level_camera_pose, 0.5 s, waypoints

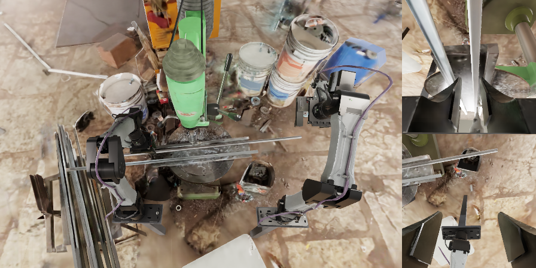R 386 679 445, 3 87 49, 100 0 -5, 87. L -245 942 472, 9 99 -5, -7 6 100, 29. Camera 1000, -1 86 51, 100 2 0
R596670361503587549600500495087 L439735368509599495493506600029

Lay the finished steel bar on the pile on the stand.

L442735370511599501488501599029
